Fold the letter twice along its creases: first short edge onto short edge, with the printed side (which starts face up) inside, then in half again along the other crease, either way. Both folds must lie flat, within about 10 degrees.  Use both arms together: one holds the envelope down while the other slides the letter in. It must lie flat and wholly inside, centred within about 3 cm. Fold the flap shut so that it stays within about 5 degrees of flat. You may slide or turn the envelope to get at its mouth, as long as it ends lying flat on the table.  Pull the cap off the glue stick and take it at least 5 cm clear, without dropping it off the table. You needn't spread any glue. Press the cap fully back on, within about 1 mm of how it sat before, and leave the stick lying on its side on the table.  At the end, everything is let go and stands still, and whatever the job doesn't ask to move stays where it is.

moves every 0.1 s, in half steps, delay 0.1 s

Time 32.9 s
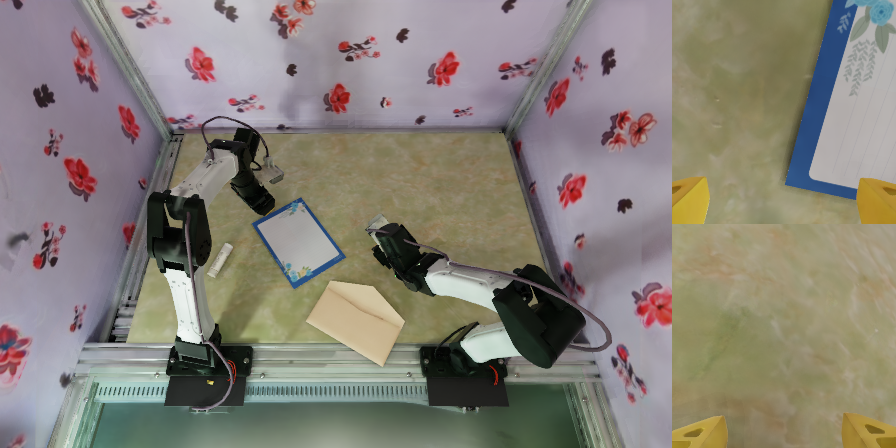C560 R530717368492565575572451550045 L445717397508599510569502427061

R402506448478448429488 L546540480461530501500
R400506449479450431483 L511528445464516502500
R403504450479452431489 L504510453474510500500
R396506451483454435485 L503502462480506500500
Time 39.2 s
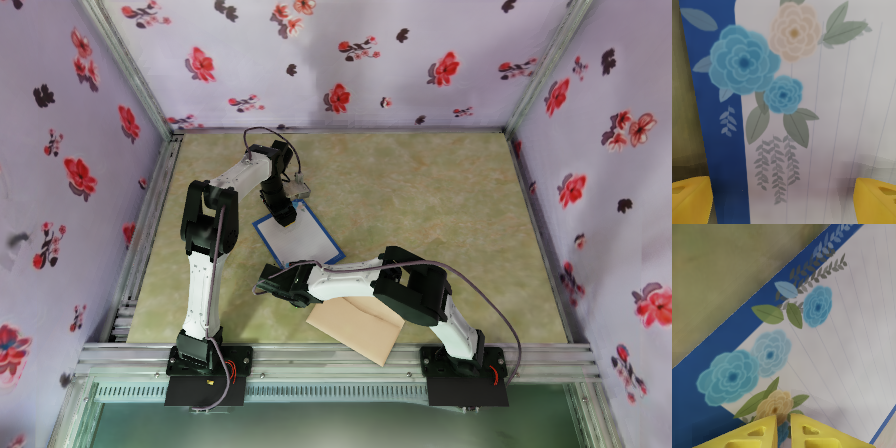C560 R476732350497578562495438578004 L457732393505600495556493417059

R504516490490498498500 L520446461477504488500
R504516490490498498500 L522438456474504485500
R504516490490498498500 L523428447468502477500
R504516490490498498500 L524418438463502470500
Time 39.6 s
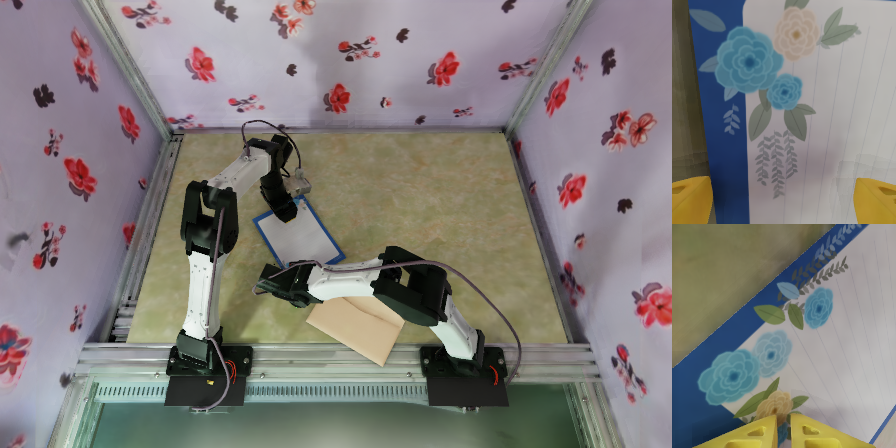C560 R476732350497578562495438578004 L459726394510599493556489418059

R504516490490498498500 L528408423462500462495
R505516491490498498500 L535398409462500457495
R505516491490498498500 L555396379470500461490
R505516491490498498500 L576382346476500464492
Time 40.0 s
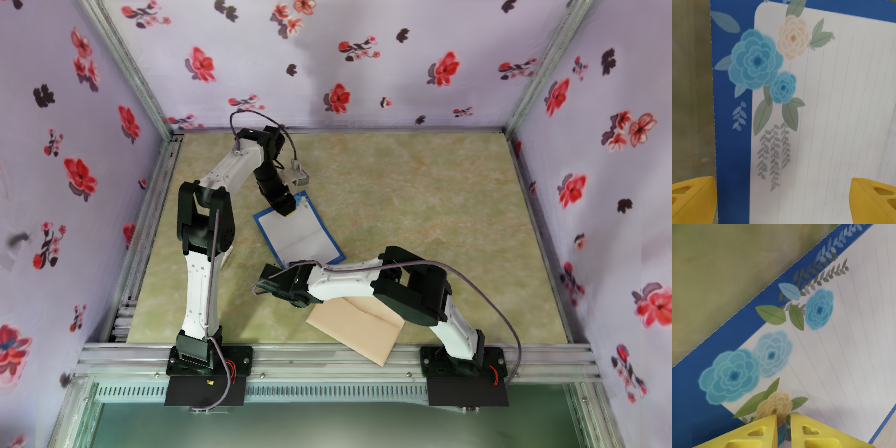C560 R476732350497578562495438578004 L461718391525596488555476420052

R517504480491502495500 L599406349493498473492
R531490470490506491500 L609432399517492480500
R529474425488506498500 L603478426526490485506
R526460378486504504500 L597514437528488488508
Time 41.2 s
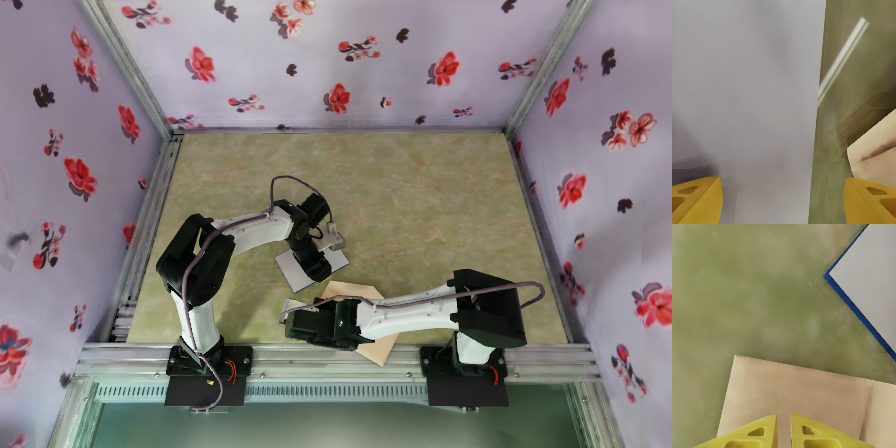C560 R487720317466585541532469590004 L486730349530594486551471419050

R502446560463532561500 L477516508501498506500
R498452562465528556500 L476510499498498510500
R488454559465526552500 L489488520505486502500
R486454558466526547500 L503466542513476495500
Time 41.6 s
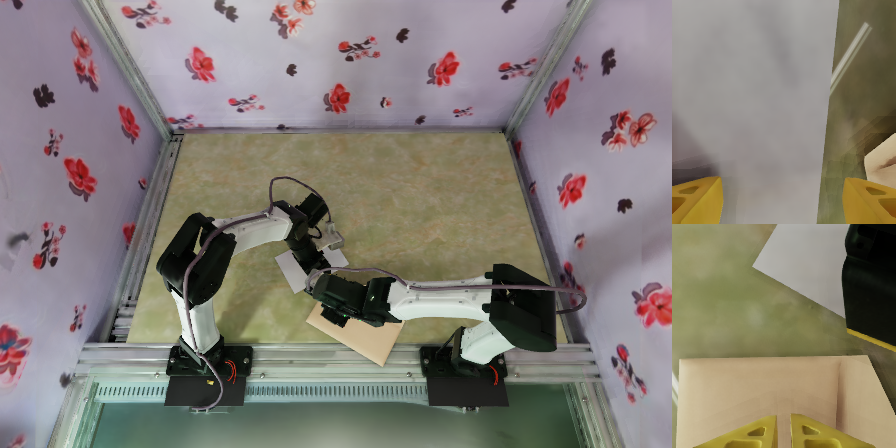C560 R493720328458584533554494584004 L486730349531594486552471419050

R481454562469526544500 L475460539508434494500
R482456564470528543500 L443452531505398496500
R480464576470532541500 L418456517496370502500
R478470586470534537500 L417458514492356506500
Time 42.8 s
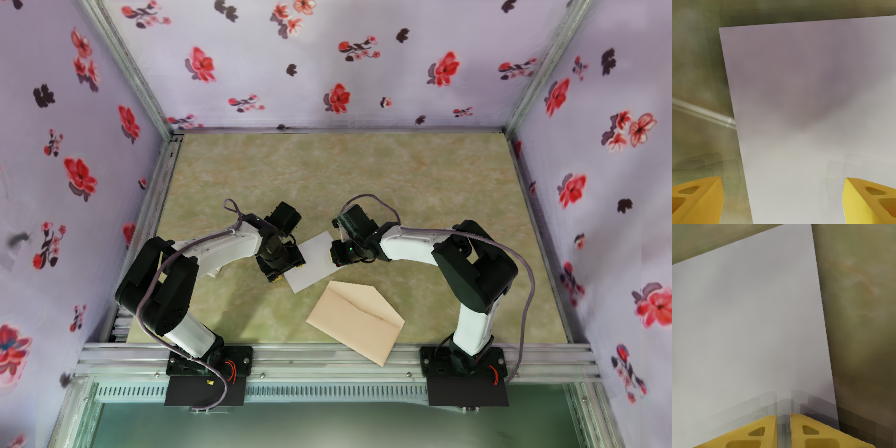C560 R495731362452585523585538537004 L465730348515599504585485550050

R475462528510500513500 L488482518504486509500
R479462526509500511500 L490480517506492508500
R479462526509498511500 L490478517506496508500
R479462526509498511500 L490480517506496508500
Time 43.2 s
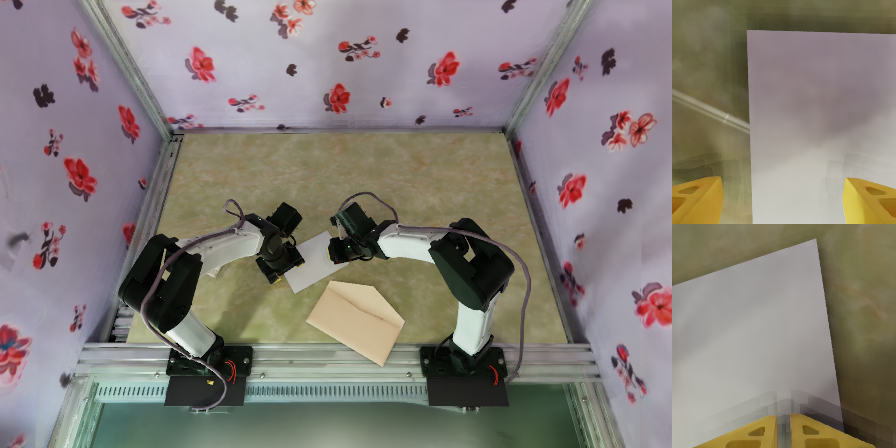C560 R495731363451584523585539537004 L464730348513599505583486554050

R482466523509498511500 L491484515505498507500
R487474516508498508500 L491490508504498505500
R493484509504498505500 L492496501
R496488506 L497496499
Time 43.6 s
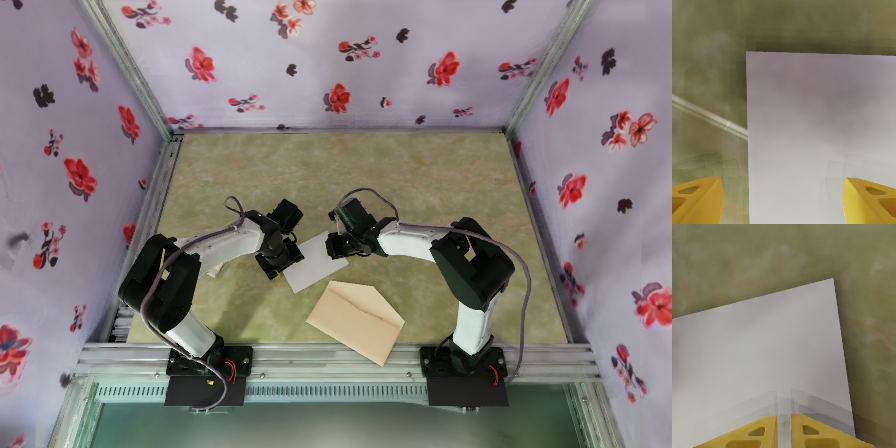C560 R493728365448582525583541538004 L463728350510599507583488554050

R497490503 L500496500
R500494500 L501496502
R500496500 L501496502
R500496500 L503496501
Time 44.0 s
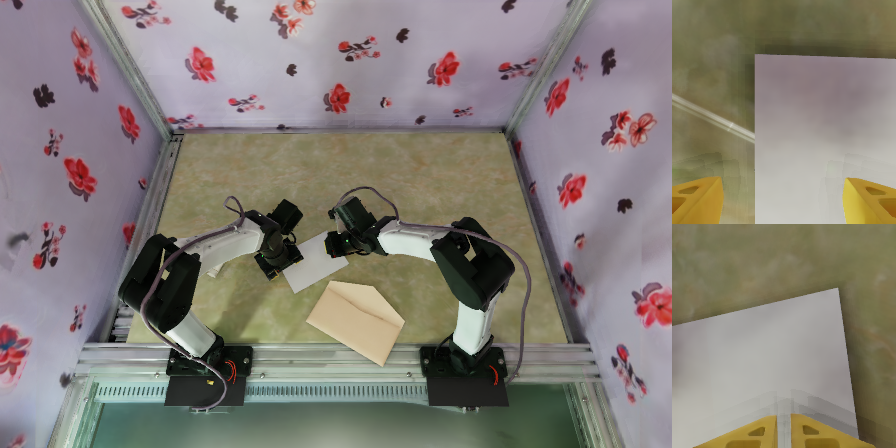C560 R492727366447581525583542538004 L463728350509599507583488554050

R500496500 L503496501
R500496500 L503496501
L503496501
hold
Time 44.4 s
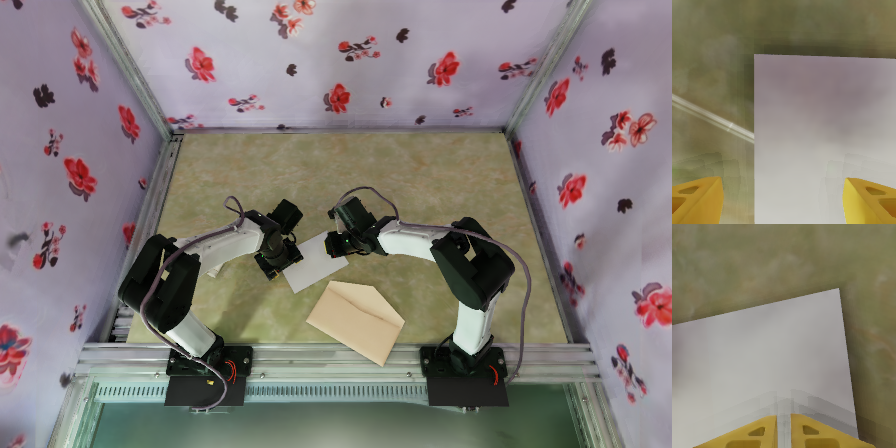C560 R492727366447581525582541539004 L463728350510599507583488554050

hold
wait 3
R503488497503506501500 L507510497501506497500
R504480494506512504500 L515518494501512497500
R507490486503512503500 L515522494503512497500
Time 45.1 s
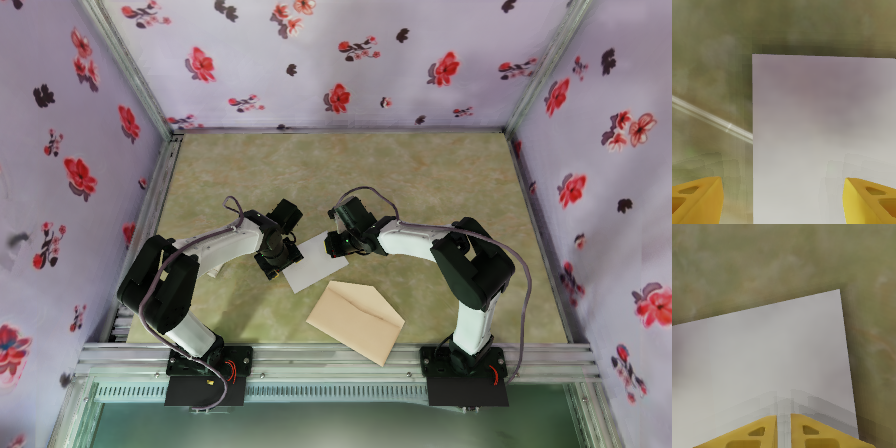C560 R492726366447581526582542539004 L463728350510599507583488554050

R514510481503512501500 L514528492501510497500
R513536479498510496500 L510532493499508498500
R511550480495508493500 L507534495500506500500
R510546487496506495500 L502536490498506501500
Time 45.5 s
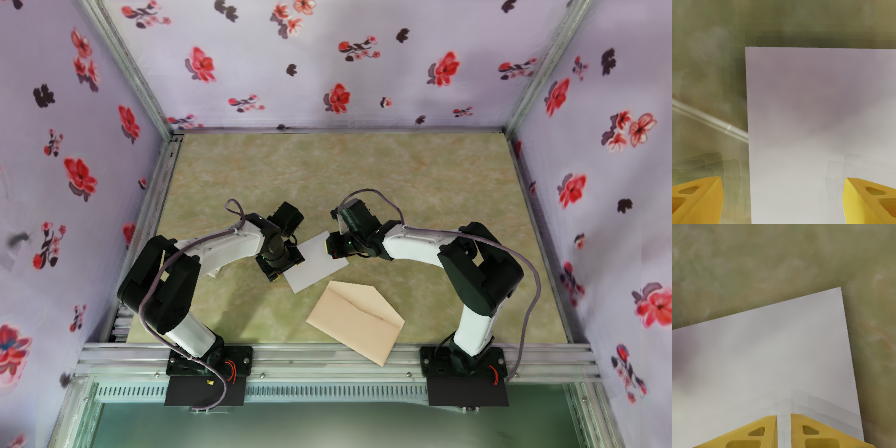C560 R493725364445578529582543537004 L464729350511599509584486553050

R509548490496506495500 L497538484494506502500
R513556486494506492500 L496532486494506502500
R519560483491506489500 L500528489494506502500
R517556484491506489500 L501524491496506502500
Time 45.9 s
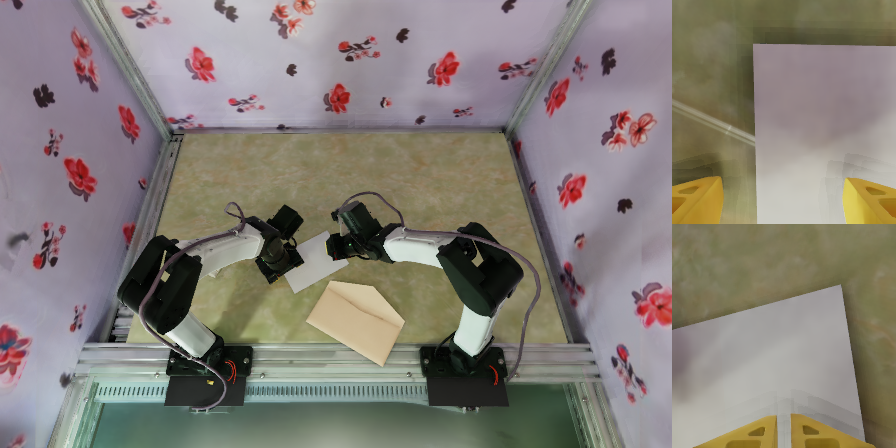C560 R493726364444577530581544538004 L464731348511599508584487553050

R517554484491506489500 L501524491496506502500
R515550485491506489500 L501524491496506502500
R515550485491506489500 L501524491496506502500
R515550485491506489500 L501520493496506502500
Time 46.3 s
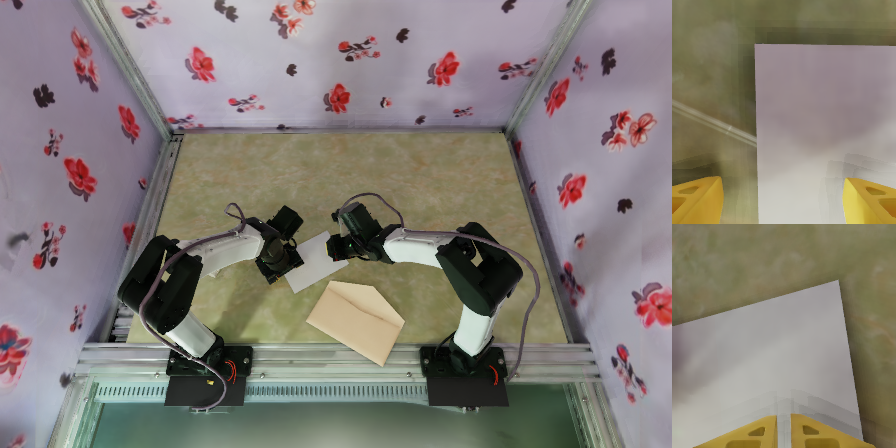C560 R493726364444577530581544538004 L464732348511599508584487552050

R515550485491506489500 L502516495
R513544486493504490500 L502516495
R509526490496502495500 L500516496
R505510496 L500516496
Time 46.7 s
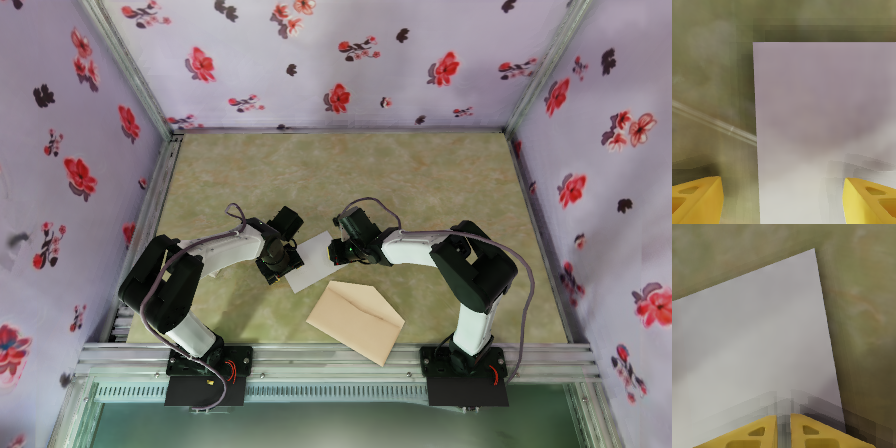C560 R494731363447580529584542535004 L464732348511599508585487551050

R504510494 L500516496
R504510494 L500516496
R506510493 L500516496
R506510493 L500516496
R504510494 L500516496
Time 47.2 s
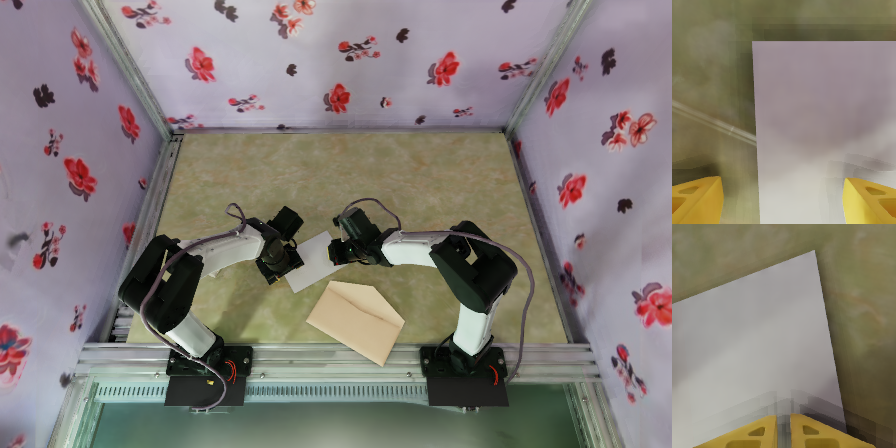C560 R494731363447579530584543535004 L464732348511599508585487551050

R504510494 L500516496
R504510494 L500516496
R504510494 L500516496
R504508494 L500516496
R506512493 L510510504
R509516492 L521506513
R508514492 L529504518
R509514492 L537502521
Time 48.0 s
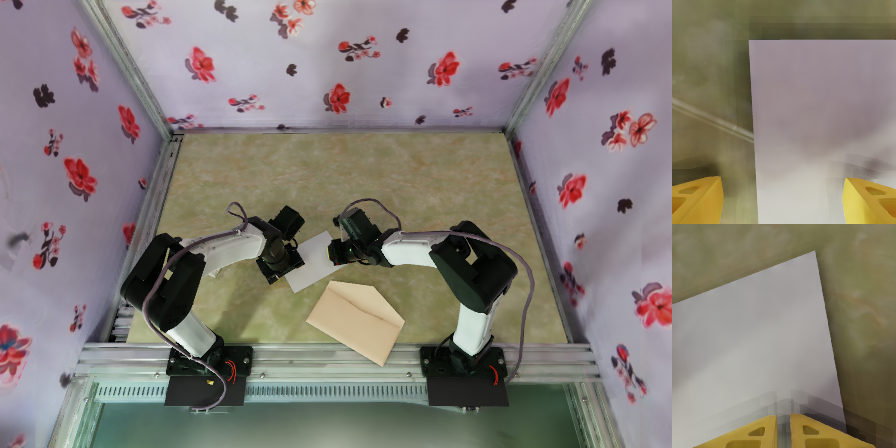C560 R494731363447579530583543535004 L464732348509599507586489551050

R509516492496500495500 L537502521
R509516490496500495500 L536500524
R509514492495500493500 L531500522
R511516491495500493500 L534498523502496495500
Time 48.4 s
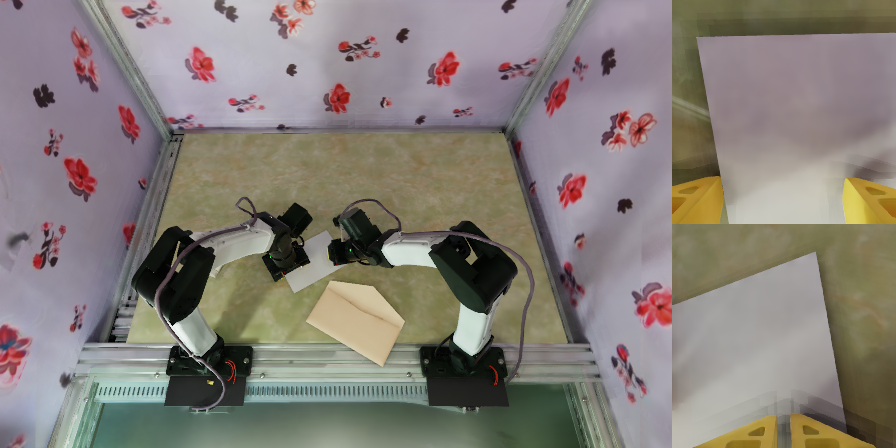C560 R494731363446579531583543535004 L467732350506600504587492549050

R511516491495500493500 L534496523505496491500
R511514491495500493500 L534494523505496491500
R511514489495500493500 L531492522506496489500
R511516491495500493500 L531490522506496489500
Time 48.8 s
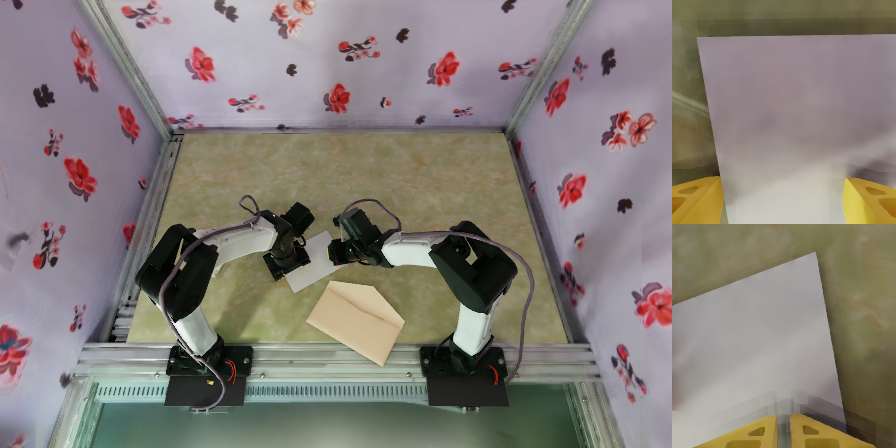C560 R494731363446579531583543535004 L467732350505600503587494549050

R511514491495500493500 L530488520506496489500
R511516489495500493500 L530484520506496489500
R511516489495500493500 L530482520506496489500
R511516491495500493500 L530478520506496489500
R511516491495500493500 L534472523509496485500
R511516491495500493500 L536466524511496480500
R511514491495500493500 L542450528513498470500
R511516489495500493500 L547434530516498461500
R511516491495500493500 L553418534516500445500
R511516489495500493500 L564406538517504432500
R511516489493500494500 L586406548508508436488
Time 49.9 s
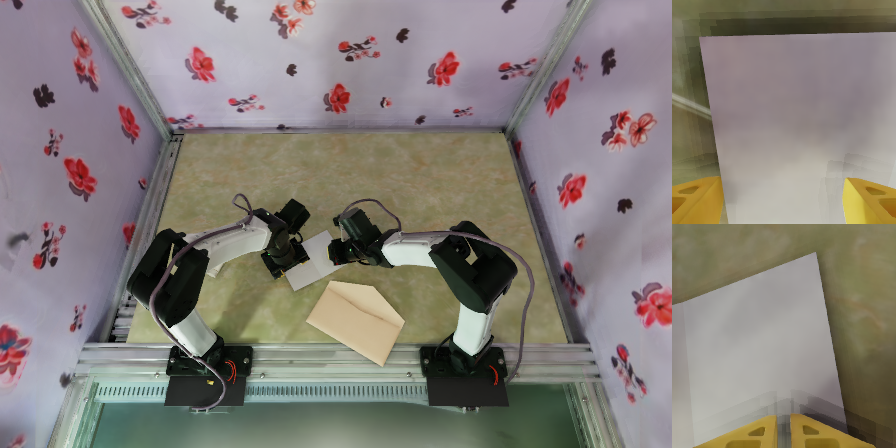C560 R494731363446578531583543535004 L467727350516599505585484551050

R511516489493500494500 L605408558502512443488
R510516487493498494500 L615418566504512453489
R509516485493498494500 L610432564506510463495
R509516485493498494500 L564466527500506480500
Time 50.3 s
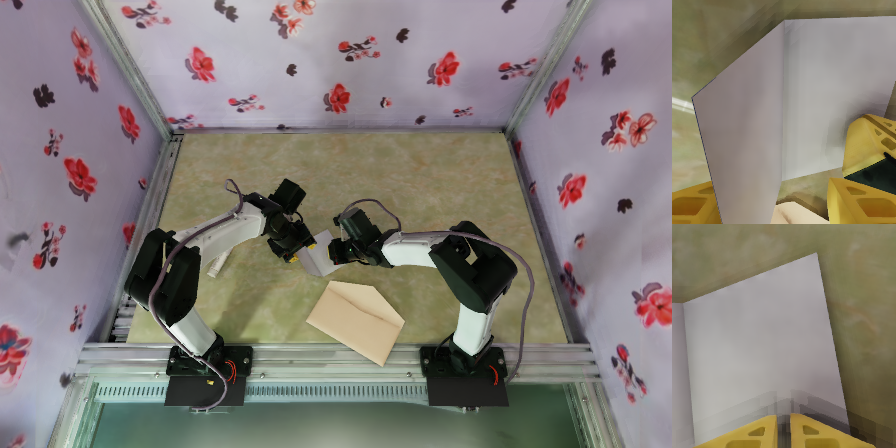C560 R494731364447578532584542535004 L478717358534594506581468549035

R507514486494498496500 L534482507497504488500
R508514488494498496500 L519486503499500492500
R508514488494498496500 L515482505499500492500
R507514486494498496500 L516482506499500494500
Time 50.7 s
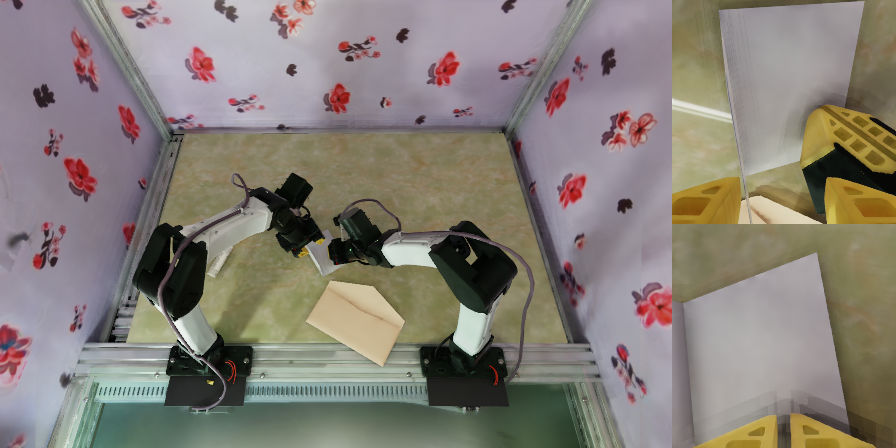C560 R494731364447578532584542535003 L482716360538593504581465547034

R507514486494498496500 L516484506499500494500
R507514486494498496500 L513486505
R507514486494498496500 L507492501
R507514486493498494500 L504496498
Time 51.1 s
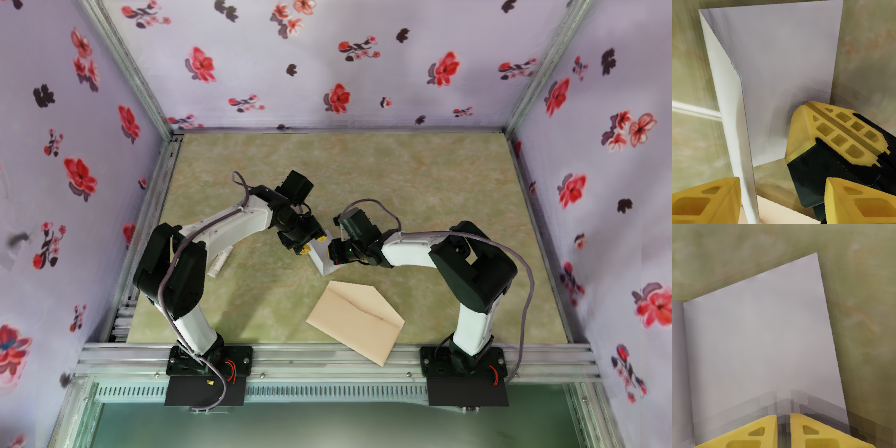C560 R494731364447578532584542535003 L484714361540591505580462546034

R507514486493498494500
R507514486494498496500
R508514488494498496500
R508514488494498496500
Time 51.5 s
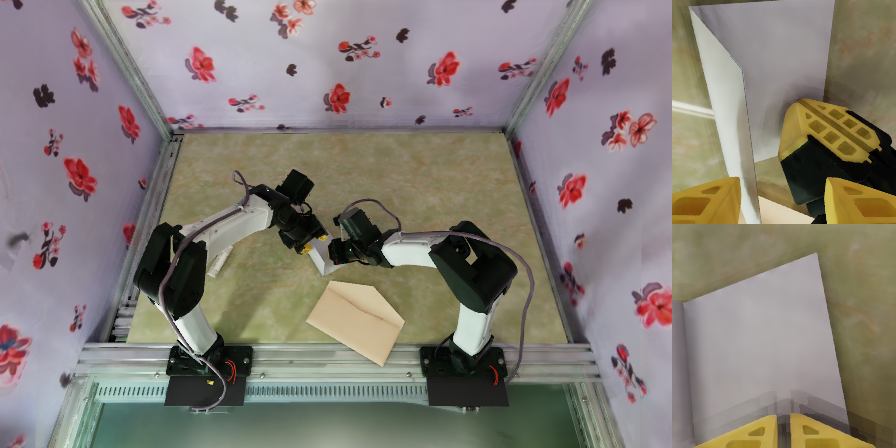C560 R494731364447578532584542535003 L485714361541591505580462546034

R507514486494498496500
R507490486494498496500 L486476497
R507466486494498496500 L474450496
R544476455477496473500 L463444490
R580488422462494451500 L453444485
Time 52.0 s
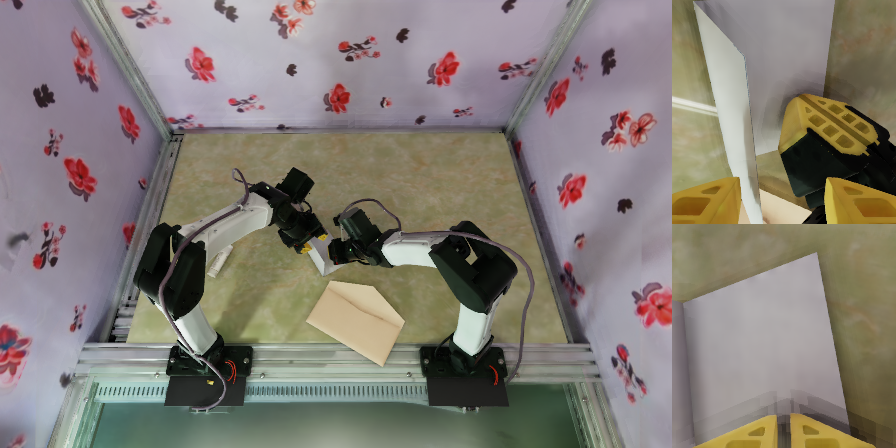C560 R495731363449581530585541534003 L484711361540592503580463548034

R569442433465486443506 L422456466511512500500
R545394457476478443506 L400466449519526503500
R508356488488474451506 L394484439532552508488
R481342510498472460500 L402500438541572515488
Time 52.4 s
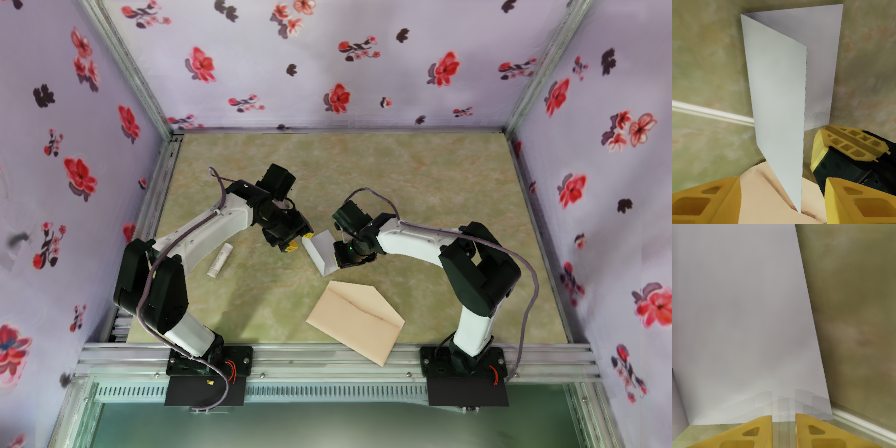C560 R500721356471595513591523535009 L472705356541591507583460539029

R439374520505472472505 L426508453539570514492
R404402524511474480500 L439510465532558515500
R421452508507478486537 L457508481523538512500
R454482494504486490535 L469508489515524509500
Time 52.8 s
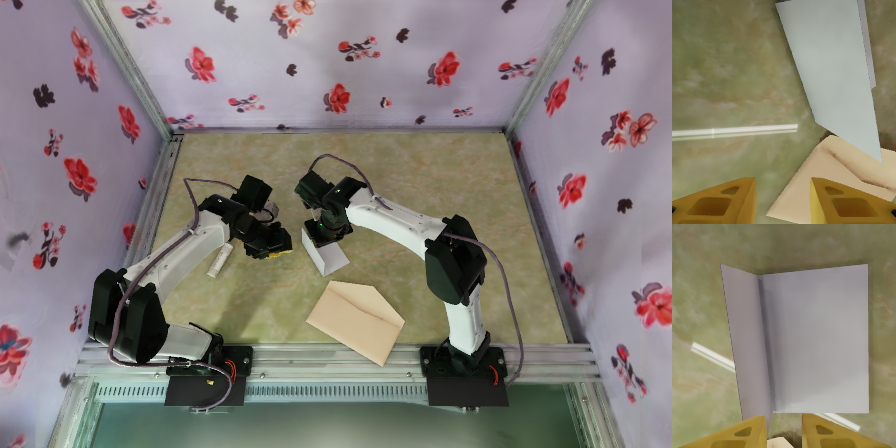C560 R482708361479597513587513548029 L464704351540591510591459508021

R498488490501494493519 L476508490509514507500
R506474504 L477508492508506508500
R499462513509498505500 L477508492505504507500
R495460515509498507500 L477508492505502507500
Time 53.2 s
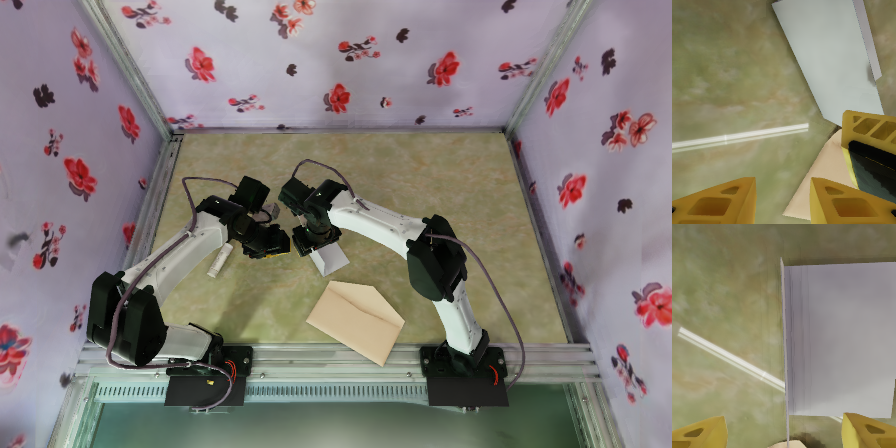C560 R483711358485598509586509550048 L464705350539591510592460503021

R495460515509498507500 L482504494504502505500
R494460516509498507500 L488502498
R494460516508498508500 L496502500
R493464514508500508500 L497502499
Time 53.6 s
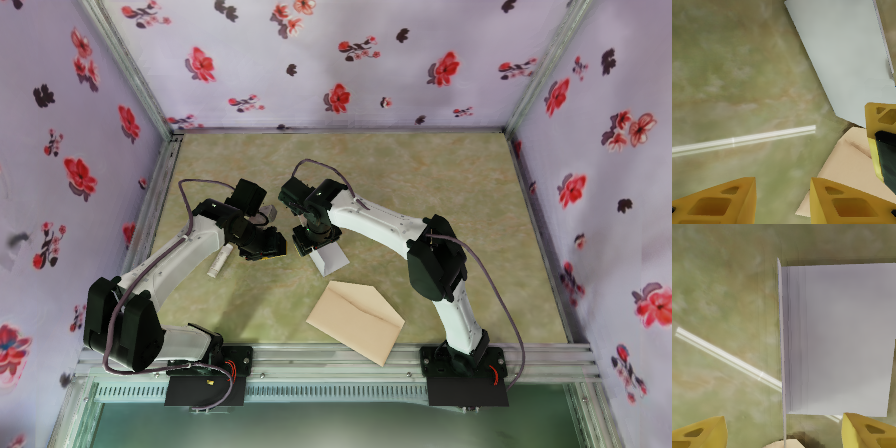C560 R483710359484598511586508551048 L461705350538592511592462501021

R497474508505500507500
R501484502
R501484502
R501486502
R500486500
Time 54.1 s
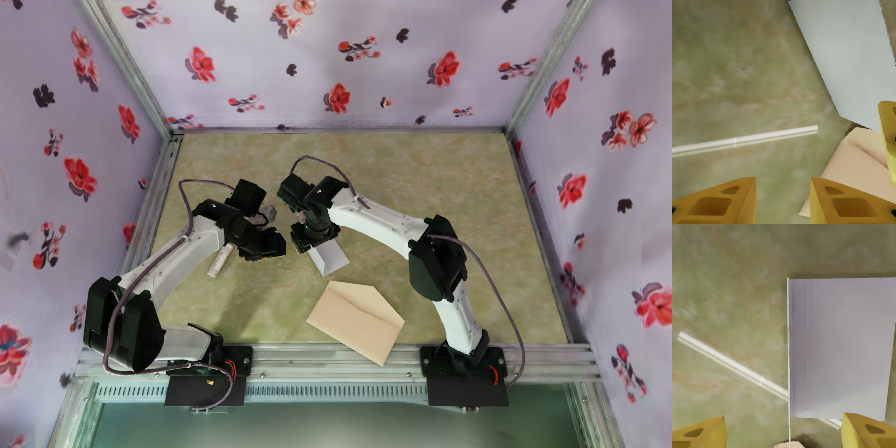C560 R482708359483598512585508552048 L461705350537592511593462501021

R500488500
R500494500
hold
R500506500
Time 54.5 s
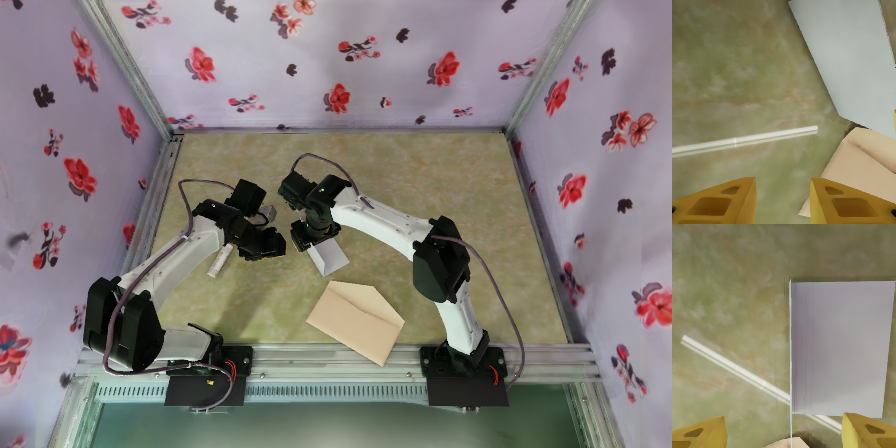C560 R482706359481597513585509552048 L461705350537592511593462501021

R501508497
R501508497
R501508497
R501506497
R502506499
R502506499
R500504500
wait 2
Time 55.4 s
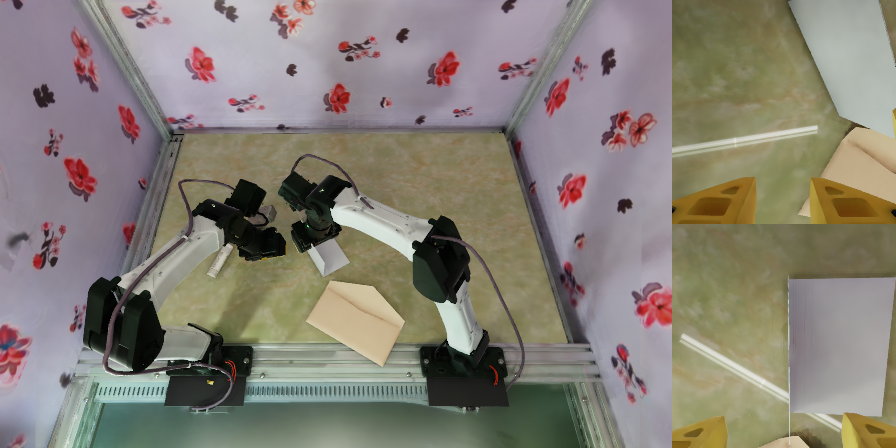C560 R482707359482598513585509552048 L461705350537592511593462501021

R499514503
R497528503
R496544506500502500491
R492552508501502502491
R488548512502502504492
R486546513
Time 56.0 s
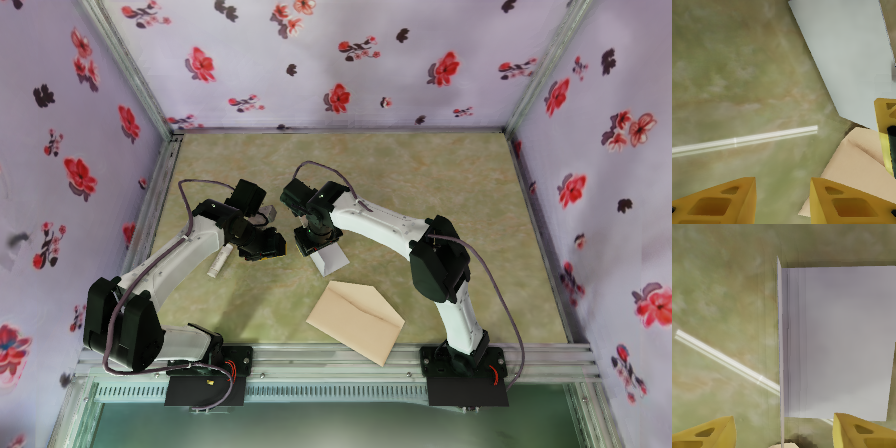C560 R484713358484598511585508552039 L461705350537592511593462501021

R484532513504502505462
R488526512503502503463
R489518509501502502484
R491518508
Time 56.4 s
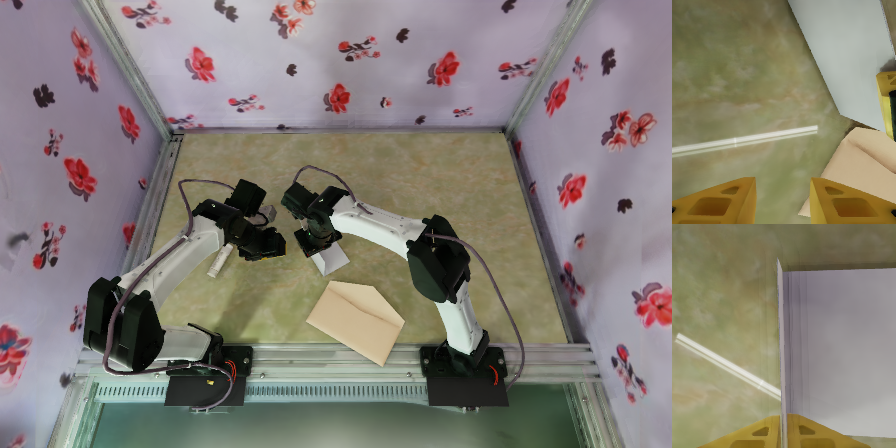C560 R483715359483598512585509552001 L461705350537592511593462501021

R491518508
R491518508
R492516508
R492516508
R473502503489494526500
R454488500478488551500
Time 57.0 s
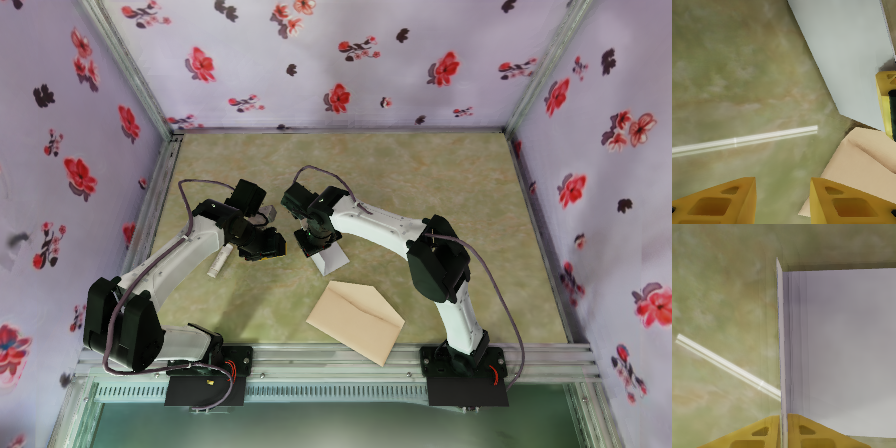C560 R482715359482598512585510552001 L461705350537592511593462501021

R470482506470488567500
R495476504464484574500
R513476499462484575500
R516474497465482576500
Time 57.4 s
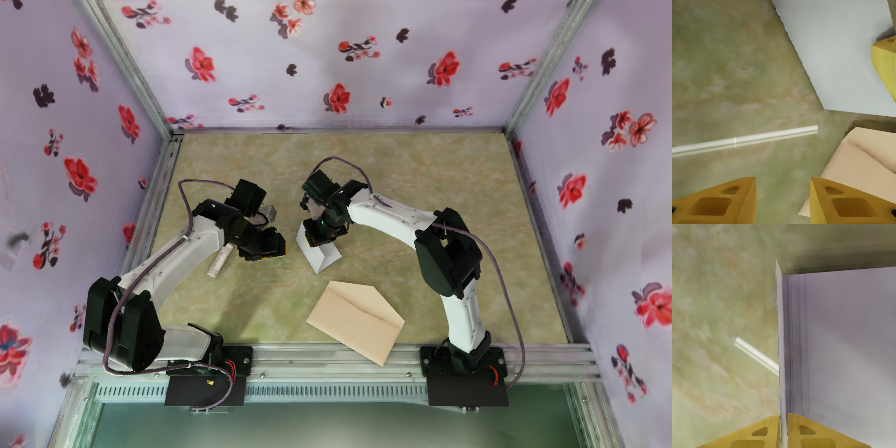C560 R483717364452588497577544546001 L461705350537592511593462501021

R520476496467484575500 L512498503512504503500
R523478497469484574500 L524496505525510507500
R533500486463488561500 L548502484541536511500
R540522476457492551500 L568506471556560513500
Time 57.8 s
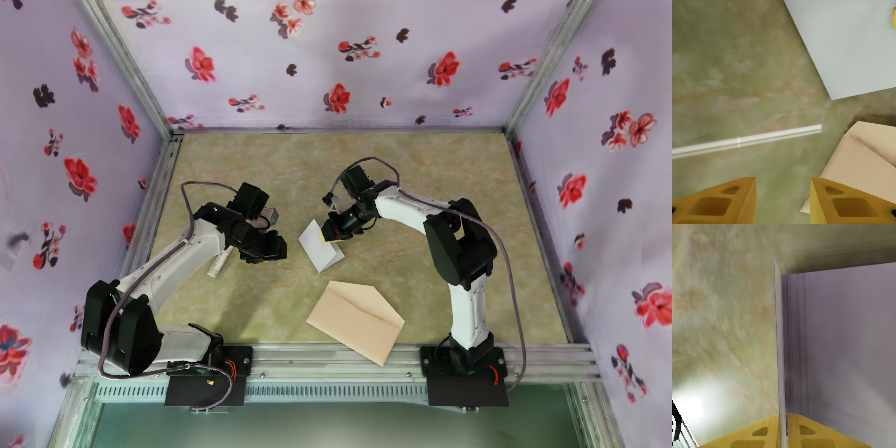C560 R489719367430570485562570536001 L463706347536592512593464496021

R530508494471490539500 L578508463567580515494
R521484519487490530500 L580506468574590516494
R550444474496486510500 L580504474580596514494
R581412424502482499500 L584502477583598512500
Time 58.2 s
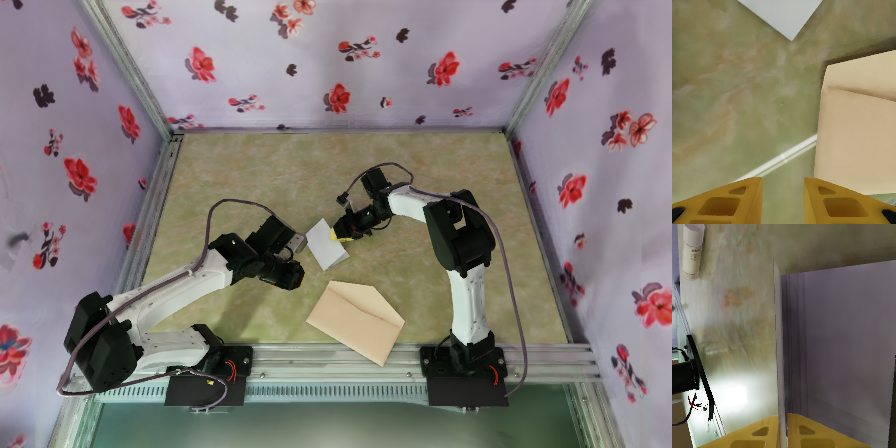C560 R495723371419553478547583529001 L475710333537591519580479444014

R601394374504464494500 L586502477586600509500
R604380351508448492500 L591498474587600506500
R591404361507436495500 L597498472587598504500
R586432370501430493500 L601496468585596501500
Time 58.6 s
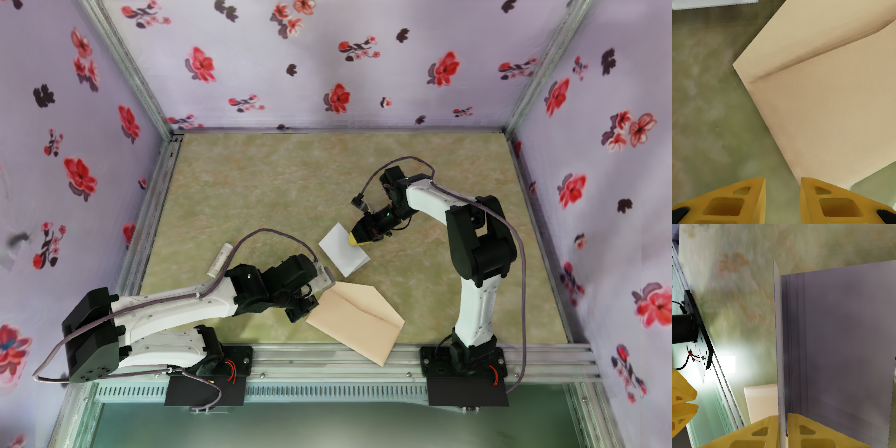C560 R510712357426559467544579542001 L486714322543586526538509408013

R573468384497434497500 L595516457572588502495
R564492395491442499500 L583538450561580506495
R551508406483458501500 L555548461544556507500
R544514414475472498500 L534548477531536506500
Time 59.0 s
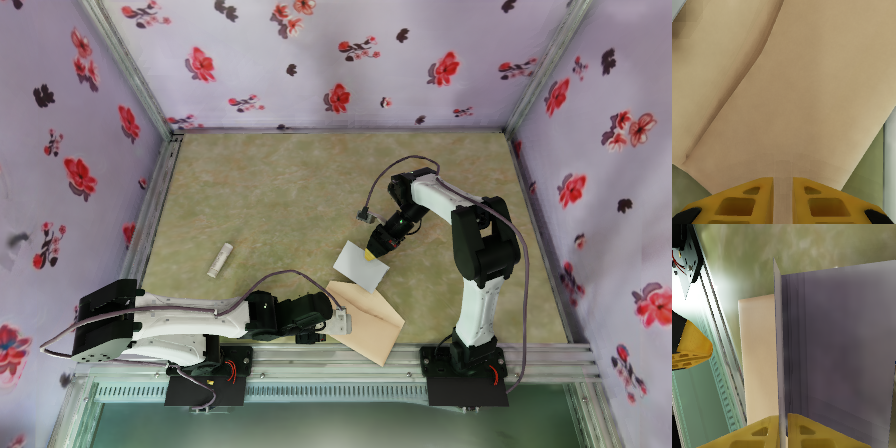C560 R518713347439562451532576556001 L494723310549583526493533406006

R532500432475484498500 L526524500521518498500
R520484450480490500500 L525504509517508493500
R512472462483494501500 L529490512513504490500
R510472463482496499500 L526490511513502490500
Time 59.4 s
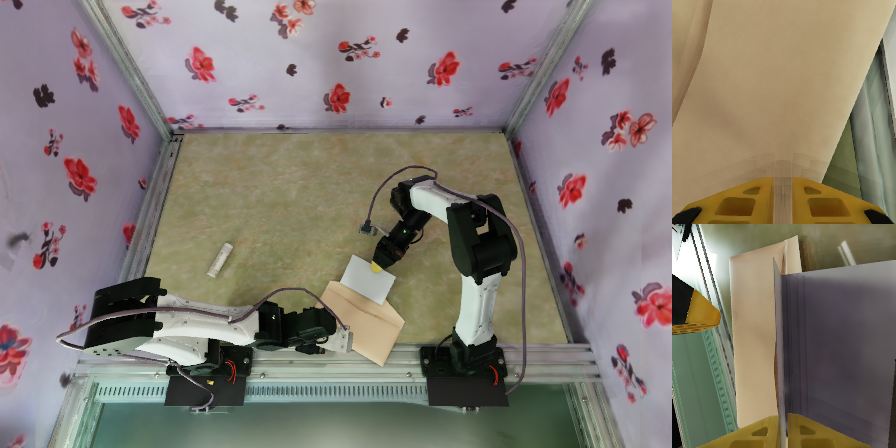C560 R521716343442561446529577556001 L495727309548584526485537408006

R508470464480498498500 L524492510511502491500
R508470464480498498500 L523492508509502492500
R507472466480500498500 L518494507508502494500
R506474469482500499500 L513496505507502495500
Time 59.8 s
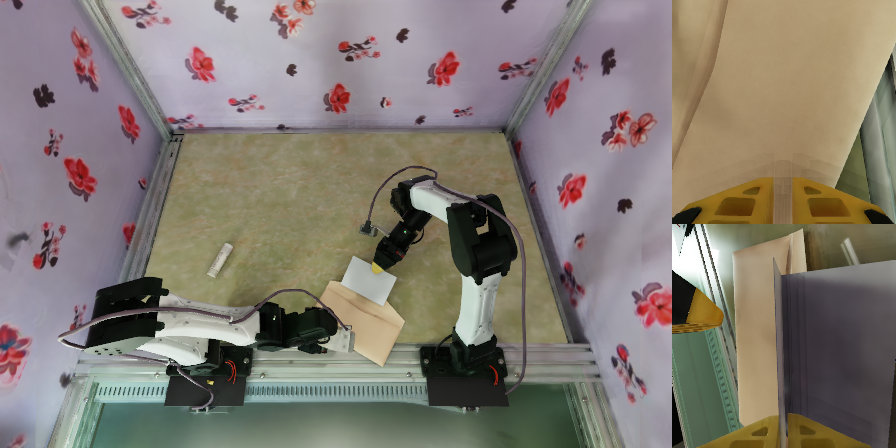C560 R521716341443560444529578555001 L496726310550582528486540410006

R505478476487502499500 L510496502
R503480481489502500500 L505496502
R500484489494502501500
R498486494
